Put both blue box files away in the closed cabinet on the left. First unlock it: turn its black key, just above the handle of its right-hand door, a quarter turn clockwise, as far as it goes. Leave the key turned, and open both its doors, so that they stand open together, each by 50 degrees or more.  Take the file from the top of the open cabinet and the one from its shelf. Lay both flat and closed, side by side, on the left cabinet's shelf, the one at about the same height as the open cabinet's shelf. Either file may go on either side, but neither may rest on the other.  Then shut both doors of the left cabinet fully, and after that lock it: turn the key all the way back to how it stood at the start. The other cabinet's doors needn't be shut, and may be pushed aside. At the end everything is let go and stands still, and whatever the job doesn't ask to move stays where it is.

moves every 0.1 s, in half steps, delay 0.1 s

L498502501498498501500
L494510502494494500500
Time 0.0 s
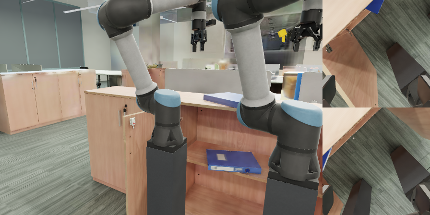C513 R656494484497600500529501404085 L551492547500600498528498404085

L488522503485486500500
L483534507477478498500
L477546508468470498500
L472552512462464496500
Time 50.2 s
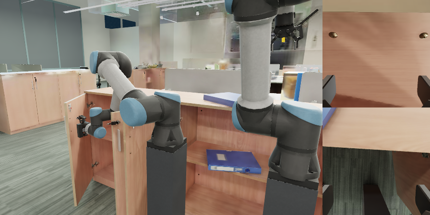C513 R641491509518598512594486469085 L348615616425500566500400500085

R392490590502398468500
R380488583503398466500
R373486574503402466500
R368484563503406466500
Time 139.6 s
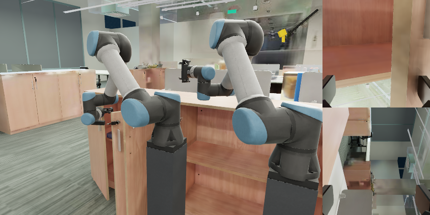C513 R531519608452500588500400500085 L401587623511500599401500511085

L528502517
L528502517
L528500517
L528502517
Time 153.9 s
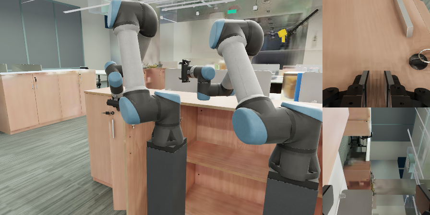C513 R531519608452500588500400500085 L433582589495574567402484510017

L496506532515516508500
L498506532516518512500
L498506532517520516500
L499504527515520517500
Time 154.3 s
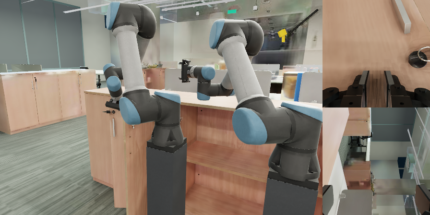C513 R531519608452500588500400500085 L432583595497567574405476519017

L499504527515520517500
L500506529515520517500
L500506529515518517500
L502506529517518516500
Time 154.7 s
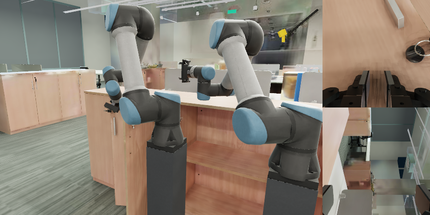C513 R531519608452500588500400500085 L432584601500559581411463527017

L502504529517518518500
L501504527517516516500
L501506527515514517500
L504506528517516518500
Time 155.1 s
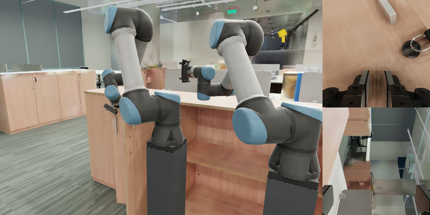C513 R531519608452500588500400500085 L432584606503550586418451531017

L504508530518516520500
L506506529517516518500
L506508529515514519500
L508506529517514518500
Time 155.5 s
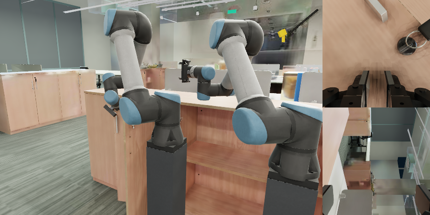C513 R531519608452500588500400500085 L433585612506541591429438533017

L508506529518514520500
L508506529517514518500
L508506529517514518500
L508506531518514520500
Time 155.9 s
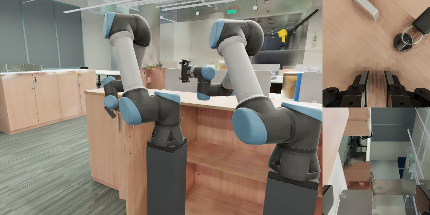C513 R531519608452500588500400500085 L434586617510531594439427531017

L510504530518514522500
L510504528516512521500
L510502528516512522500
L510502530517514524500
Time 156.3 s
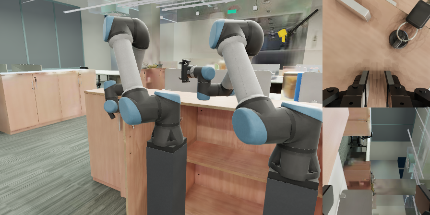C513 R531519608452500588500400500085 L436586622514523596452416527017

L509502526515512523500
L509502526514510521500
L509500525514510521500
L511500526514510521500
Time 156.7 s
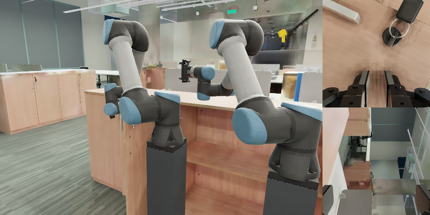C513 R531519608452500588500400500085 L437586627518516597467408521017

L507500517508508514500
L506502515508506512500
L506502515510506514500
L509502516512506515500
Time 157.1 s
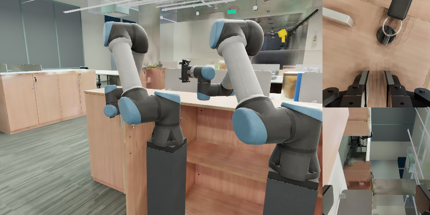C513 R531519608452500588500400500085 L438586630521512597476404517017

L507502517510506514500
L506502515509506512500
L506502513507504511500
L507500511506504509500
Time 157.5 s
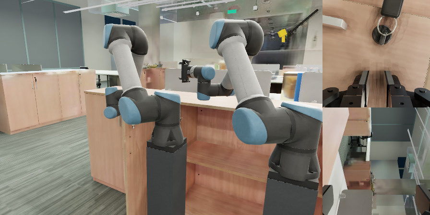C513 R531519608452500588500400500085 L440587633523508597484402511017

L507500511506504509500
L505500511506504509500
L505502509506502509500
L505500509506502507500
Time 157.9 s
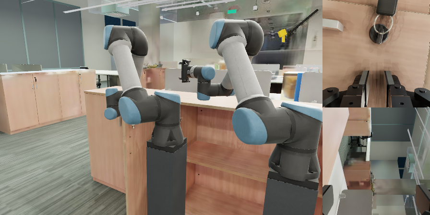C513 R531519608452500588500400500085 L440587635525505597490401508017

L504502507505502505500
L504502507504502505500
L504502505504502505500
L504500505504502505500
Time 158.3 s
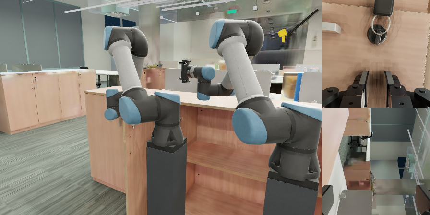C513 R531519608452500588500400500085 L441587636526504597493400506017

L504500505
L504500505503502503500
L504502505504502505500
L504502505504502505500
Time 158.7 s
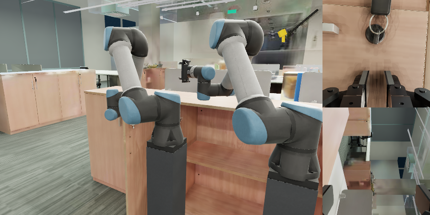C513 R531519608452500588500400500085 L441587636527502596495400504017

L502502506504502505500
L504500505505502505500
L504500505505502505500
L504500505504502505500
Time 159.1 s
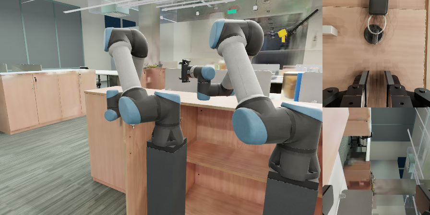C513 R531519608452500588500400500085 L442587637528500596498400501017

L501502504
hold
hold
hold
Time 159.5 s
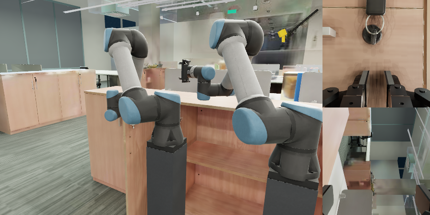C513 R531519608452500588500400500085 L442587638528501596500400501017

L493502498500504500500
L484502496500510500500
L482502496500510500500
L484504500500512500500
L484504502500512500500
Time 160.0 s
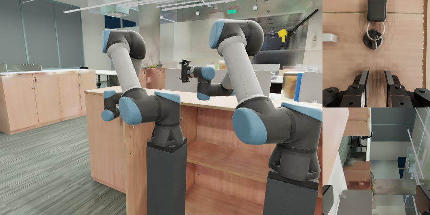C513 R531519608452500588500400500085 L440587637534500594500400501017

L483502505500512500500
L486502502500510500500
L488502503500508500500
L490502503500508500500
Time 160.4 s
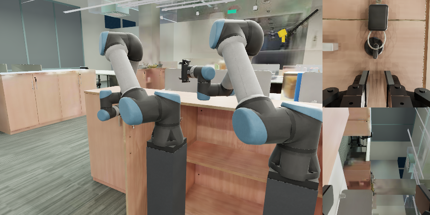C513 R531519608452500588500400500085 L437587638541500591500400501017

L491502505500508500500
L491502505500508500500
L491502505500508500500
L493502504500506500500
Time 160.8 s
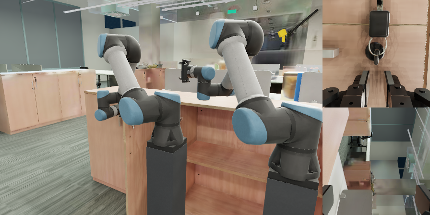C513 R531519608452500588500400500085 L436587639545500589500400500017

L494502502
L496502501
L497500503500502500500
L497500505
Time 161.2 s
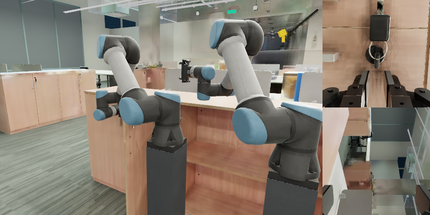C513 R531519608452500588500400500085 L435588640547500588500400500017

L497502505500504500500
L497502505
L497502505500504500500
L497500505
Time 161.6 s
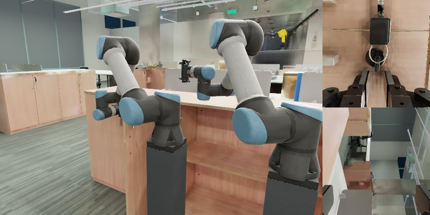C513 R531519608452500588500400500085 L435588641549500587500400500017

L497502505500504500500
L497502503
L497502503500504500500
L497500503
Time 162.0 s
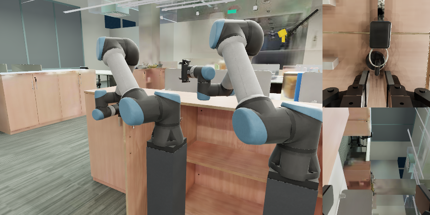C513 R531519608452500588500400500085 L434588642550500586500400500017

L497500505500504500500
hold
hold
hold
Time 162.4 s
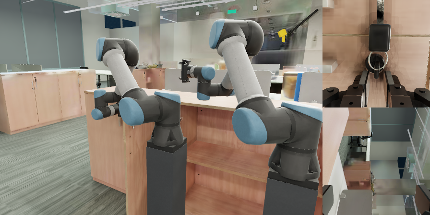C513 R531519608452500588500400500085 L434588642552500585500400500017

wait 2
L500502500500500500494
L500502500501500502494
L500500500501500502492
hold
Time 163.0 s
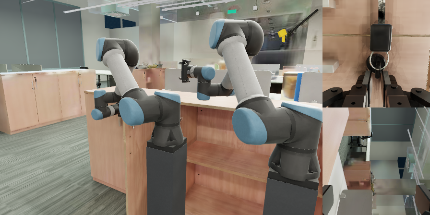C513 R531519608452500588500400500085 L434588642552500585501400500011

hold
hold
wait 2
L500500500500500500495
L500500500500500500495
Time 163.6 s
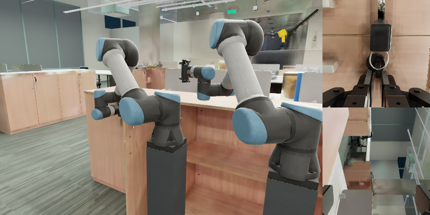C513 R531519608452500588500400500085 L434588642552500585501400500009

L500500500499500498494
hold
L500502500499500498494
L500502500500500500494
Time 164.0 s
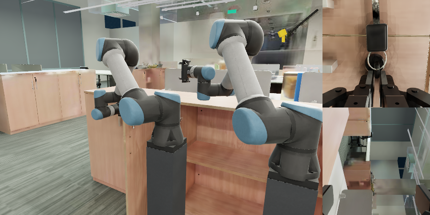C513 R531519608452500588500400500085 L434587642552500585500400500006

hold
hold
hold
hold
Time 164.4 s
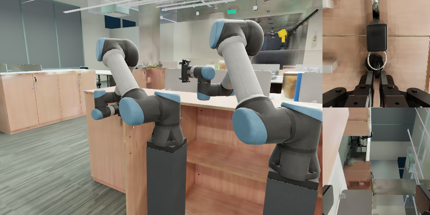C513 R531519608452500588500400500085 L434588642552500585500400500006

L500500500490500486494
L500498500482500472494
L500496500477498461494
L498496501477498461494
L498496501475500461494
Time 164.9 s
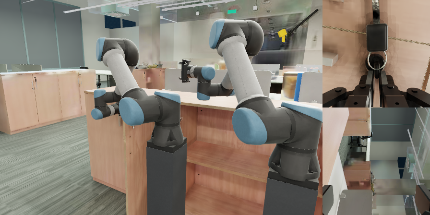C513 R531519608452500588500400500085 L434587642552499586480403512006

L498496501475500463494
L498498501475500463494
L498498501477500463494
L498498501477500461494
